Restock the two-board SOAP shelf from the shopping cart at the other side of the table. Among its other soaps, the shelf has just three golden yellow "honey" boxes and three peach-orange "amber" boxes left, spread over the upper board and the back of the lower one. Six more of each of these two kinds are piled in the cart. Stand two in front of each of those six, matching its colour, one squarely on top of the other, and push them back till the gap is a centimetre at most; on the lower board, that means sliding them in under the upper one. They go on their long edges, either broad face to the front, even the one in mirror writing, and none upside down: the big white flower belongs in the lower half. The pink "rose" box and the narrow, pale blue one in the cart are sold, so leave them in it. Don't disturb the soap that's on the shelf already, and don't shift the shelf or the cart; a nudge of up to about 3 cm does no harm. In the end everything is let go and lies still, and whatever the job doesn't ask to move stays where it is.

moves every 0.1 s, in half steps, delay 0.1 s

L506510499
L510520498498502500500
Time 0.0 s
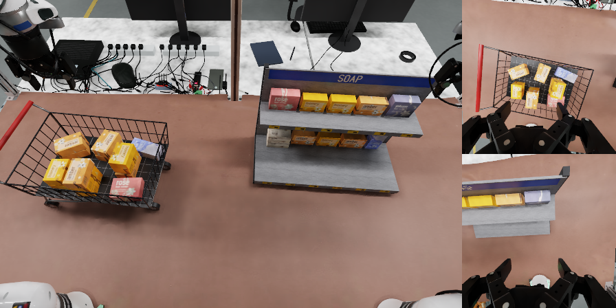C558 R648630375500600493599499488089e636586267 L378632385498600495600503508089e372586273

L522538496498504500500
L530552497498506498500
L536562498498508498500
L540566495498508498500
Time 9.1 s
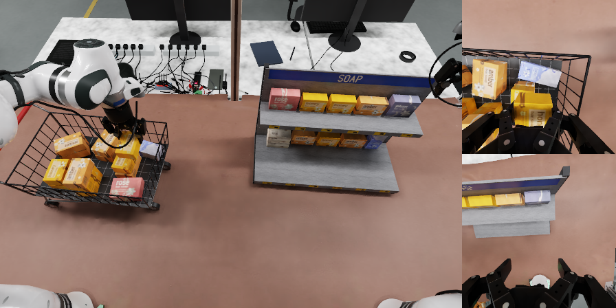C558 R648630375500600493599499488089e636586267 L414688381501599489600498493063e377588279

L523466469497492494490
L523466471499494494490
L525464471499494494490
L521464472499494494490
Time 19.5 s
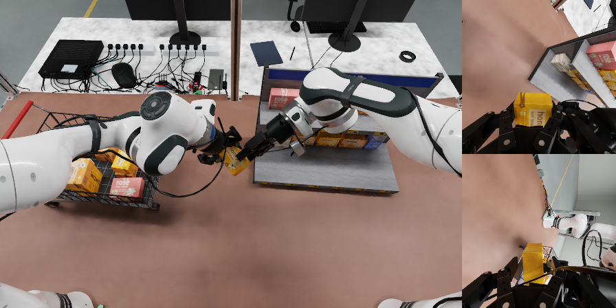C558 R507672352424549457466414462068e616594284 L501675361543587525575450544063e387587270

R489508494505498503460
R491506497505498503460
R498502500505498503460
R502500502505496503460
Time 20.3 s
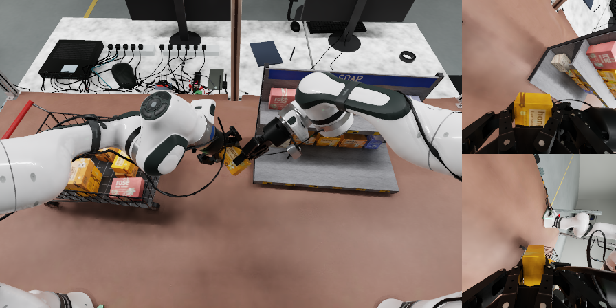C558 R505674351424550458465414462034e615595284 L501675361543587525575450544063e387587270

R500496500503496506490 L500498498500500500526
R500496500503496506490 L499494496500500500526
R502496500503496504490 L499494496500500500526
R502496498 L499496496500500500517
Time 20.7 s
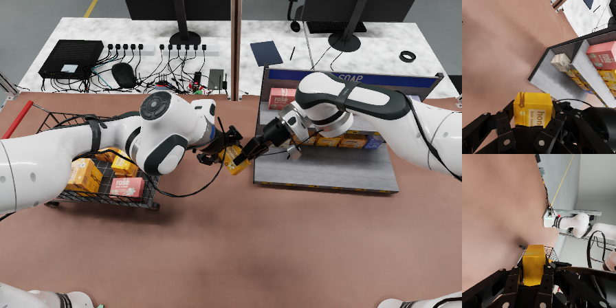C558 R504674351424549458466414461034e615595284 L501675361543587525575450544078e387587270

R504494499 L497496496
R502492500 L496498499
R509502503 L484478493
R515512505 L475458486
R534526510506496497490 L464446482
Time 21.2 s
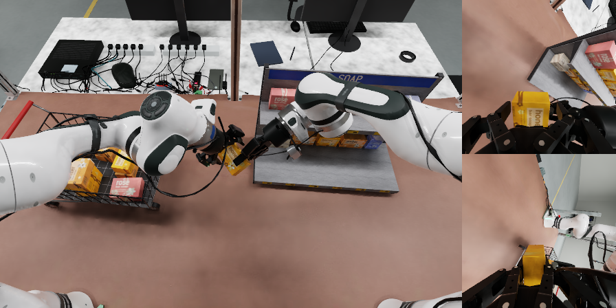C558 R505675351424549458467414460034e615595284 L501673361544586525575450543089e387586269

R549536513509494494490 L453442476
R568538514514492489490 L436458473497502505500
R580536514518488485490 L424476471497504507500
R587534511521486482490 L410498474496506509500
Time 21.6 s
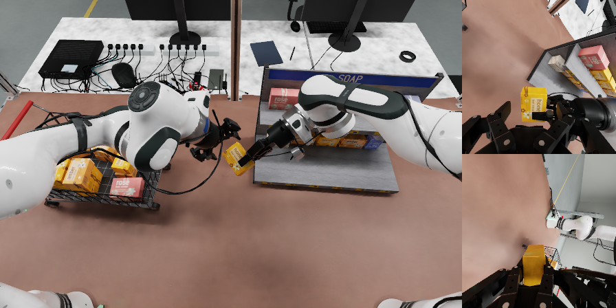C558 R510680353424551459468416456034e616595285 L497665360543586526575449542089e385585263

R589528508523484480490 L404512473496508511500
R592526506523484480490 L400518473498508513500
R594522501525486479490 L400520473498508513500
R598520501525486479490 L401520471498508511500
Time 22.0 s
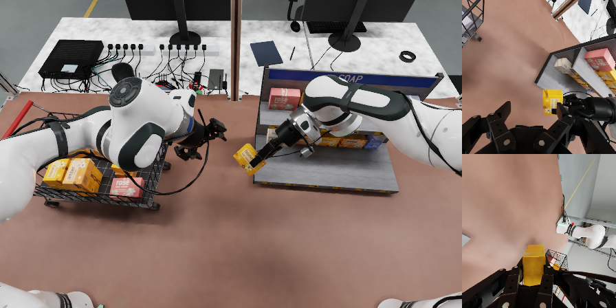C558 R519686357430559460466423446034e617595286 L486665359540588525579453539089e382584256

R600520500525486479490 L401518469498508511500
R600520502526486477490 L401518469498508511500
R598520505526488477490 L401518469498508511500
R598520505527488479490 L403518469498508511500
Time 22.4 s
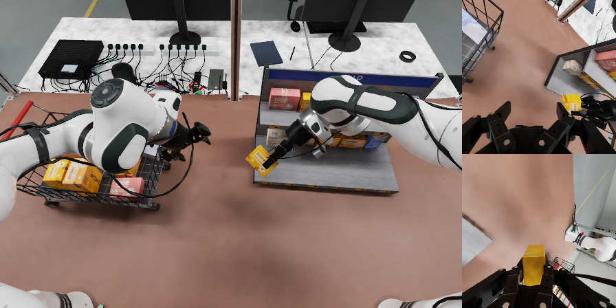C558 R531690358437568462465431436034e619594284 L473667358535590524584458535089e379584250

R598520505527488479490 L405518468497508509500
R598522505527488479490 L405518468497508509500
R598522505526488477490 L405516468497508509500
R598520505526486477490 L405516468497508509500
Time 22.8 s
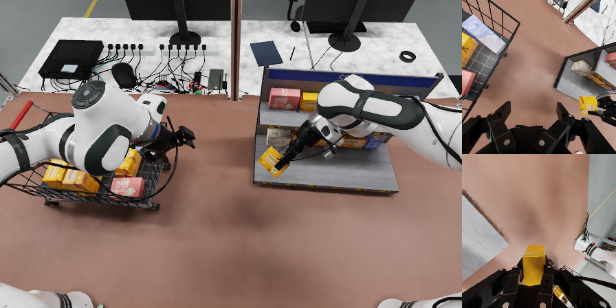C558 R541695360444576466464441427034e621592281 L461669357531592524587462531089e376584244

R598518505526486477490 L405516468498508511500
R598516505526486477490 L405518470498508511500
R601516506524486477490 L405518470500508510500
R601516506524484477490 L404518473500510510500
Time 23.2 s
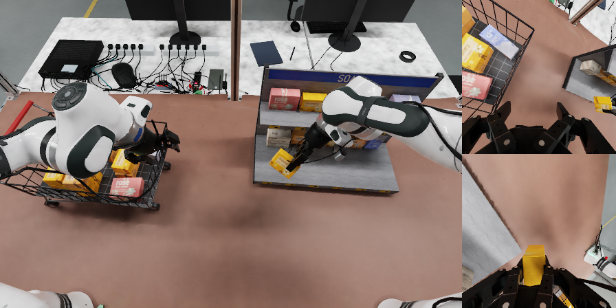C558 R552700362453583471465452419034e622591279 L449671355528593522590467528089e373584238

R601516506522484478490 L401518471500510512500
R599516507522484476490 L399518471498510513500
R599516508522484476490 L399518471499508514500
R597514509522482476490 L398516474501508514500
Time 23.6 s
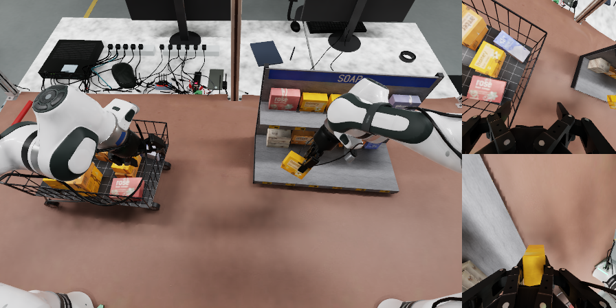C558 R564705364462589476468463413034e624590277 L438673354525594521593470523089e371585234

R597512509522482476490 L400516473501510514500
R597512509520482476490 L400518473501510514500
R597512509520482476490 L400518473499510514500
R597512509520482476490 L400518473499510514500
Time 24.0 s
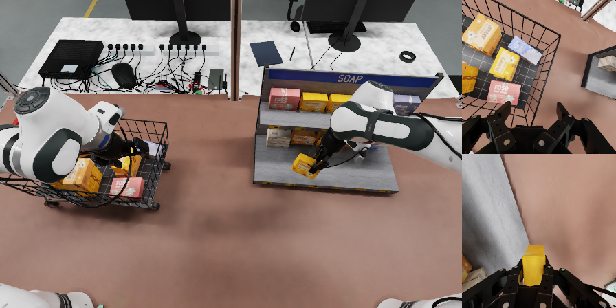C558 R575710367472594480473472408034e625590277 L426674352521596521595475519089e369586229

R597510509522482476490 L400516473499510514500
R597510509522482476490 L401516471499510514500
R597508507522482478490 L401516471499510514500
R595506507520482478490 L401516471499510514500
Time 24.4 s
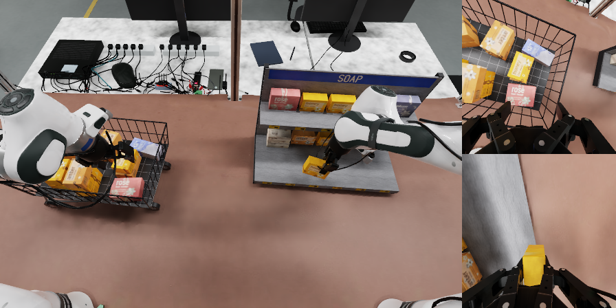C558 R586715369482597486478482404034e626590276 L413676351516597519597481514089e368588226

R595506507520482478490 L403516471499510514500
R593508510520482476490 L403516471498510513500
R591510510520480476490 L405514470500510512500
R578520506519484480490 L405514470500510512500
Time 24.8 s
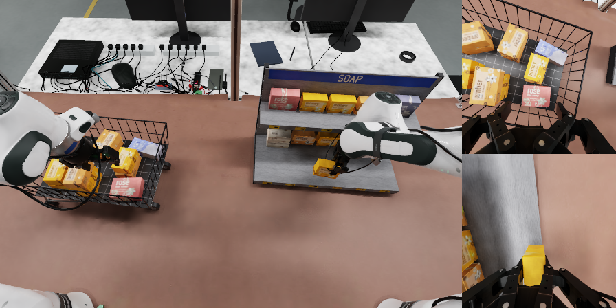C558 R598719371491599492485491402034e627589276 L401678350512598519599486510089e367589223

R564530505515486483490 L405514468499510514500
R547534502512490488490 L405514468499510514500
R533534502508492490490 L409514470498508513500
R523522506507494493490 L430510472500506510500
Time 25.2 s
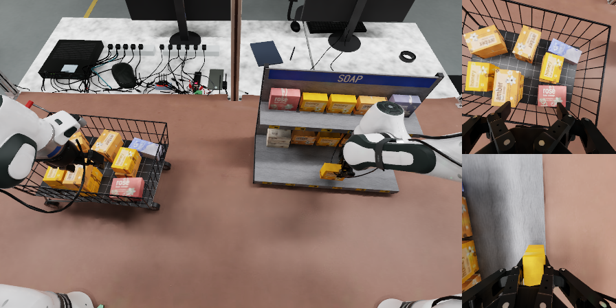C558 R605725371497600497489497401034e627589276 L389680349507598518600492505089e367590220

R520516511507494493490 L438510473499506508500
R519508513507494493490 L442508472499506508500
R519506513505494493490 L444508473499506508500
R518502511505496493490 L455506476499504506500
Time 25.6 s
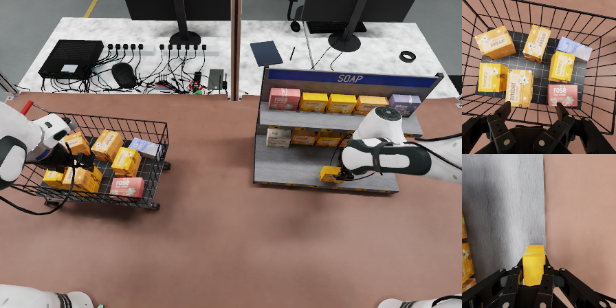C558 R605728370497600498490498401034e627590278 L381681348505598518600495502089e367590219

R516498511505496493490 L459506475499504506500
R516496511505496493490 L463506476499504506500
R516494511505496493490 L463506476499504506500
R517494513505496493490 L463506476499504506500
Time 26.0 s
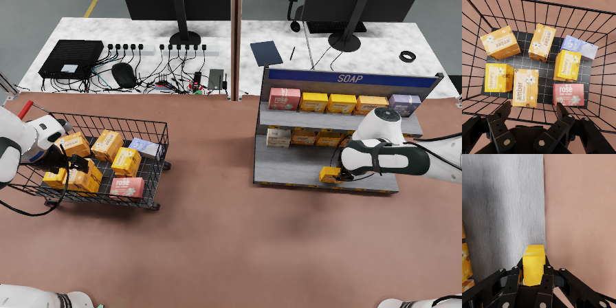C558 R606729370497600498490497401034e627590279 L377682348503598518600496501089e367591218

R517494513505496493490 L467504477499504506500
R517494513505496493490 L467504477499504506500
R517494513505496493490 L467504477499502506500
R517494513505496493490 L471502477
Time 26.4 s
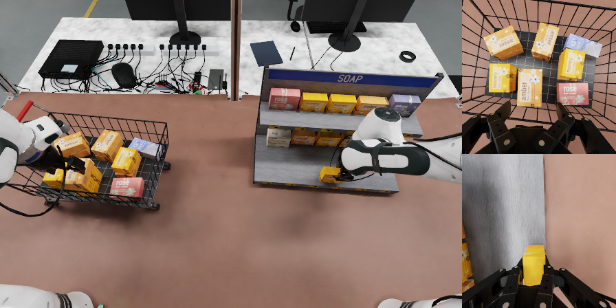C558 R606729370497600498490497400034e627590279 L374683347502598518600498499089e368591218

R514494512505498495490 L476502478
R510494508 L480502479
R505496503 L482502479
R502496502 L484502479
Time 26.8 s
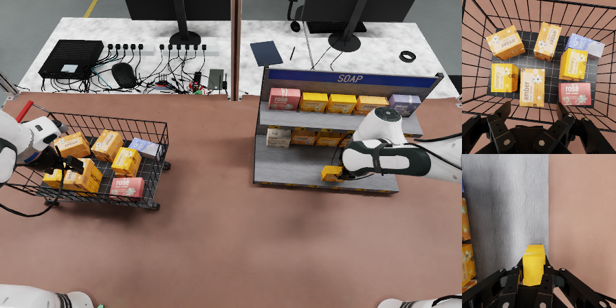C558 R607729372499600500492499400034e627590279 L373683347501598518600499500089e368591218

L484502479
L484502479
L484502479
L484502479
L486500480
L491498485
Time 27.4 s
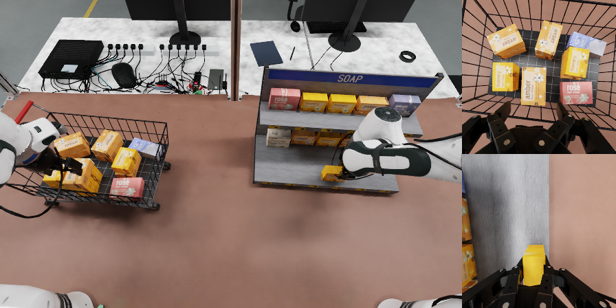C558 R608729372499600500492500400034e627590279 L371683346501598517600499499089e368591217

L496498491
L499500496
hold
hold
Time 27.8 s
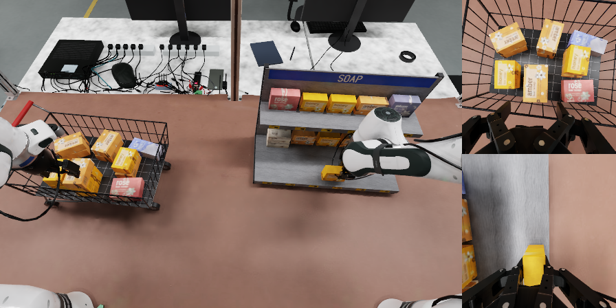C558 R608729372500600500492500400034e627590279 L371683344501598518600499499089e368592215

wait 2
R498502498 L501510504
R498508500 L501520506
R498514500 L500538510
R496520501 L501552516
R496526501500502500490 L500560522
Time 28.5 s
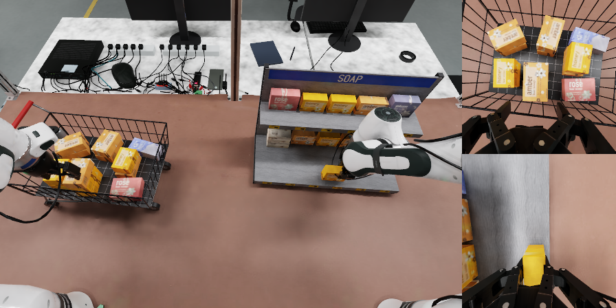C558 R608729372500600500491500400034e627590279 L371685344500599517600500499089e369592215

R494530501 L501564526
R494532503 L501562528
R494532503 L501558530
R494526501 L499554531
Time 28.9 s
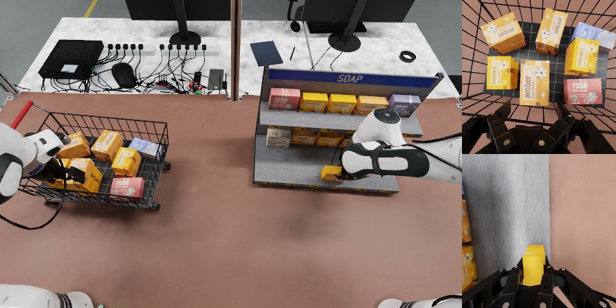C558 R608731372500600501491501400034e627591280 L371692344500598518600500499089e369591217

R494522501 L499552529
R494518501500500502534 L499544527
R494516501500500502534 L500538524
R494516501498500502534 L500528522
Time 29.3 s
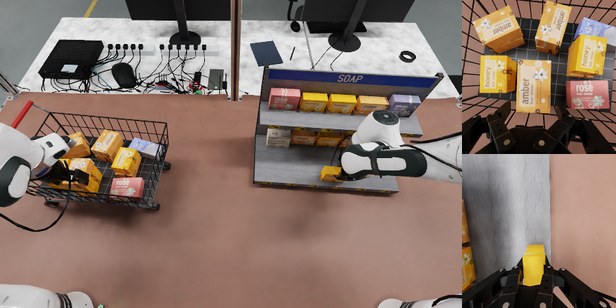C558 R608732373500600501491501400038e627591280 L371698345500598518600500499089e369589222

R494516499498500500525 L500520520
R493496497498500500512 L499516518
R493476497 L499514518
R495456497 L499514518500500500460
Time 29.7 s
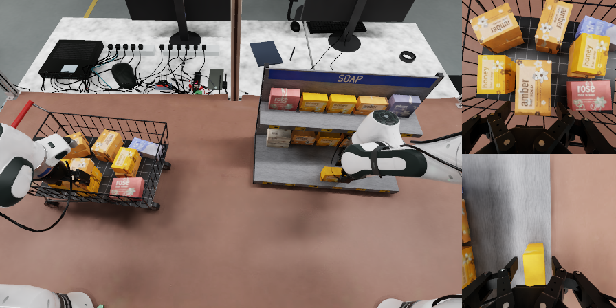C558 R608731373500600502490502400068e627591280 L371699346500599517600500499089e369588223

R495436495 L499514518500500500460
R496438491 L499514518500500500460
R498446490 L499514518500500500460
R498468488 L499514518500500500460
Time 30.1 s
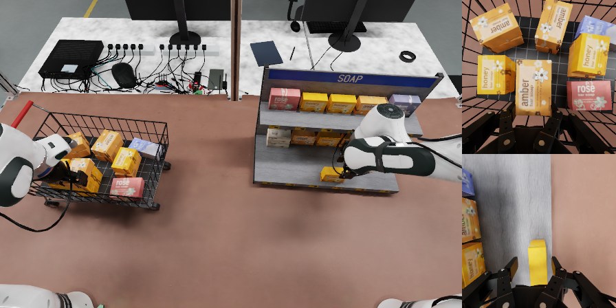C558 R607724374499600502490502400068e628589276 L371699346500598517600500499063e369588224

R498486488 L501514518500500500460
R498498490 L501490514498500500460
R498502490 L502466510
R498504490 L512446508498508500490
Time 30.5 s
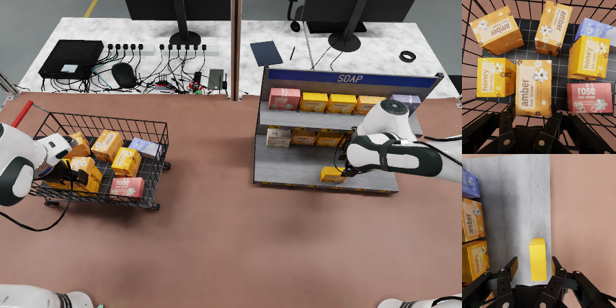C558 R607721374499600503490503401068e628588274 L371699347500598518600500498063e369588225

R498504490 L521428506498514500490
R498504490 L523436504498512500490
R498504490 L536440499500518498490
R498504490 L548448495500522498490
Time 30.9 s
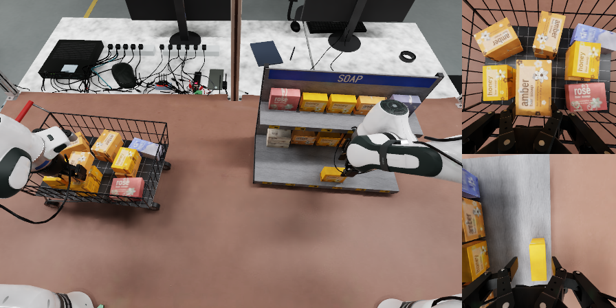C558 R607721374499600503490503401068e628588274 L371694350500598518600501493063e369588225

R499502492 L549456491499522496490
R497500496 L549458491499520496490
L547462489501518496490
L543464490501516494490
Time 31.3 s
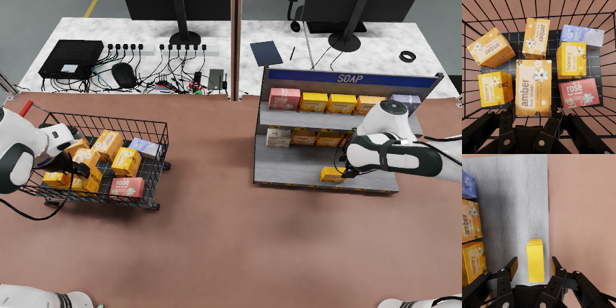C558 R607721372499600501490501400068e628588274 L376691351501598518598503483063e368588225

L541466489501516494490
L536468487499512494490
L536466487499512494490
L536466487499512492490
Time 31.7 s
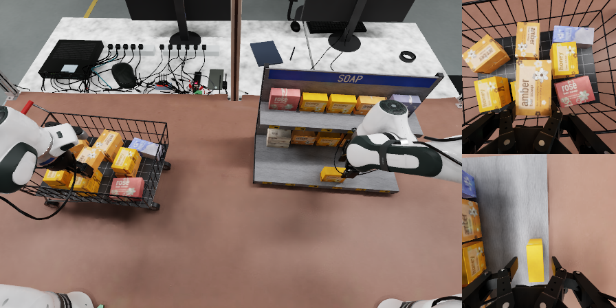C558 R607721372499600501491501400068e628588274 L379690351501598518597503475063e367588225

L538466487499512492490
L534470488499508492490
L530472486499504492490
L526472485499502492490
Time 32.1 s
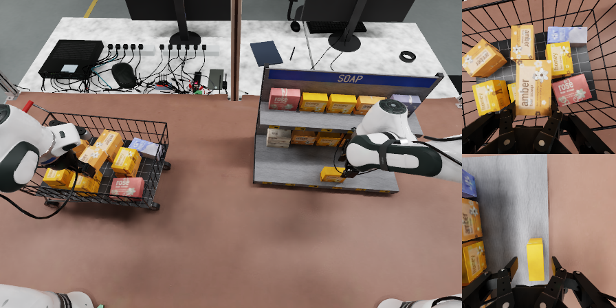C558 R607721372499600501491501400068e628588274 L381689351502598518595504470063e366588225

L524474486499502492490
L522474486499502492490
L522474486499502492490
L522474486499500492490
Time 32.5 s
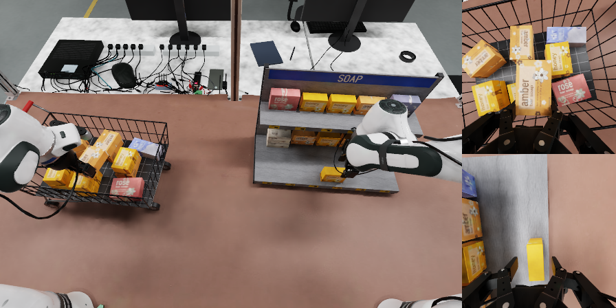C558 R607721372499600501491501400068e628588274 L381689351502598518595504470063e366588225

L522474486499500492490
L522474486499500492490
L522474486499500492490
L522474486499500492490
L522474486499500492490
L520474488499500492490
L514480489501500492490
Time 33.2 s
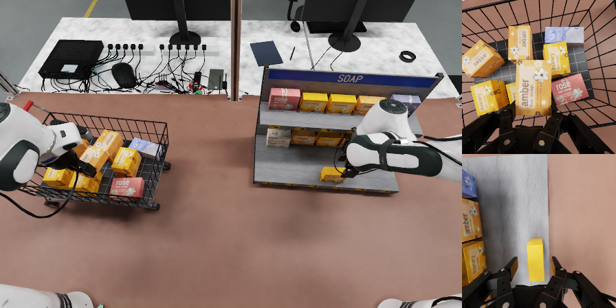C558 R607721373499600501490501400068e628588274 L382688351503598517595503469063e366588225

L507488493
L503496493
L501500494
L501502494
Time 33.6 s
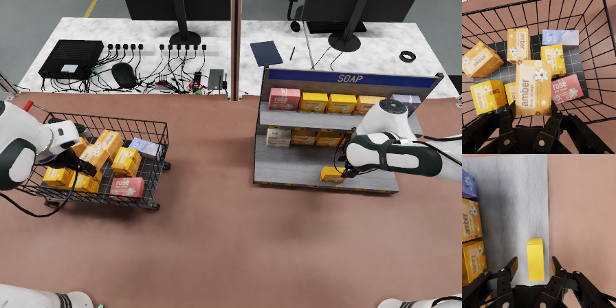C558 R607721373499600501490501400068e628588274 L383685350504598518595501470063e365589223

L501502494
L501502494
L501502496
L501502496
L501502496
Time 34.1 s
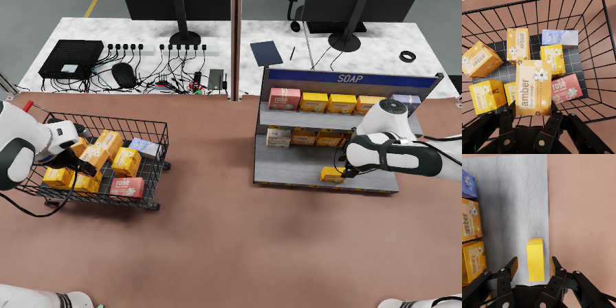C558 R607721373499600501490501400068e628588274 L384685350506598517595500470063e365589223

L501502496
L501502496
L499502496
hold
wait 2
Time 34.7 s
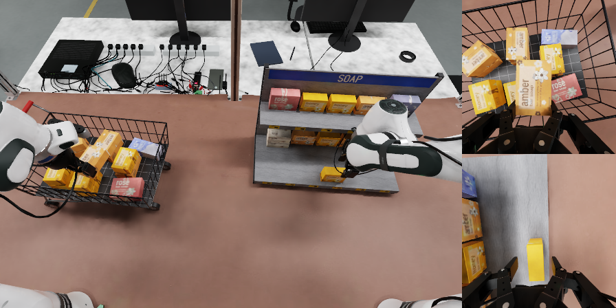C558 R607721373499600501490501400068e628588274 L384686349506598517595500470063e365589223

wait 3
R487500496499504504500 L513496502500508502490
R474498492497508507500 L525494504502516502490
R453496486494514513500 L546488508502528502490
R434492482493520519500 L563482511504538501490
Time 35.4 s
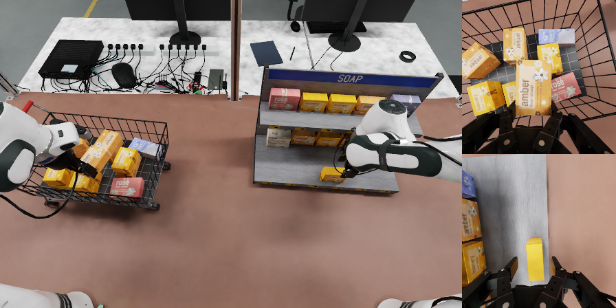C558 R606721372499600500489500401068e628588274 L385686349506598517594500465063e364589222

R419486480490522524500 L574480517506544501490
R413480479491524526500 L579476520506548501490
R413474481489526526500 L580478524508548501490
R415468481489526526500 L580482528508548501490
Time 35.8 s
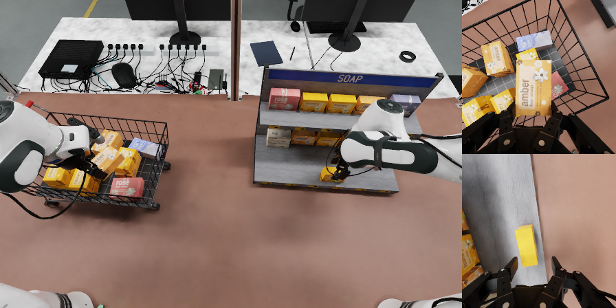C558 R596720369490599496479494402068e627588273 L396683349510598518583502444063e361589223

R418460482489526526500 L581488532508548501490
R420454482489526526500 L583492534508548501490
R420444482487528527500 L584496538508548501490
R417436480485528527500 L587500541506548501490
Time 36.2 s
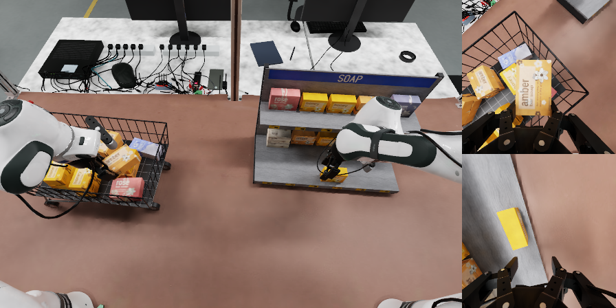C558 R585717367478597492469485406068e626588273 L407680349515597520566505425063e358589225

R417424480485528529500 L585502544506548501490
R417416480485530529500 L584504546507546503490
R436426483488524524500 L567506543505534503490
R436426483486524525500 L567508543505532503490
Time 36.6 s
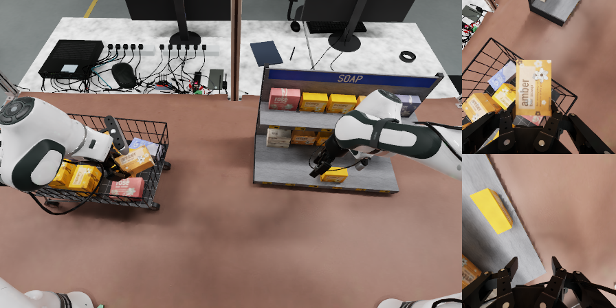C558 R574709365466593488459473413068e626588272 L418678350520596520545509411063e356588230

R432422482484526525500 L571506542507534503490
R440432484488522523500 L560506540504530501490
R434428485488522523500 L566506539504532501490
R430424482484524525500 L570506540506536501490
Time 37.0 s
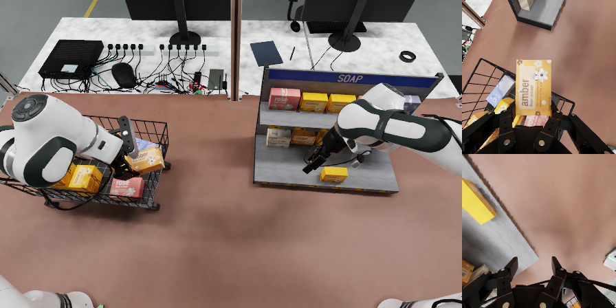C558 R566701364456589485453463420068e626587270 L426678351523595519529512405063e357586235

R440432484486520523500 L564508539505530503490
R436426485486522523500 L570508540507530503490
R432422486482524526500 L575510541507534503490
R441430486486520523500 L566510539507528503490
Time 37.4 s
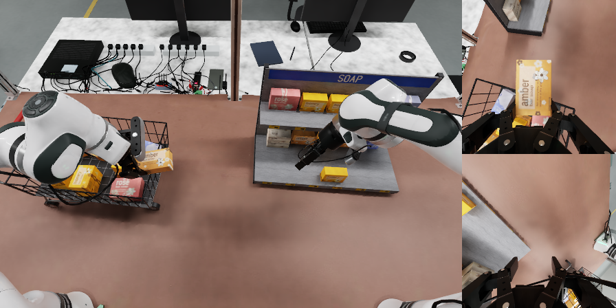C558 R558693362447583482449452428068e626587269 L434677352526595518512515402063e358585239

R438426485484520523500 L570510540507532503490
R432422484480522524500 L575510541509534503490
R443430486484518521500 L566510539506528501490
R439426487482520522500 L572512540509530503490
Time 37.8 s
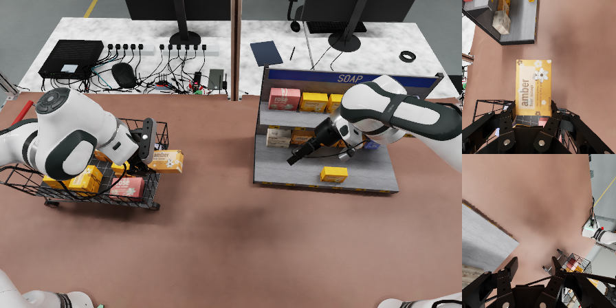C558 R549686361438576480448441438068e626587268 L442676353529594517495519402063e360584244

R432420486478520524500 L576512539511534502490
R443428488482518522500 L568512539509528503490
R439426489480518522500 L574512539511530502490
R433422488478520524500 L579512541513534502490
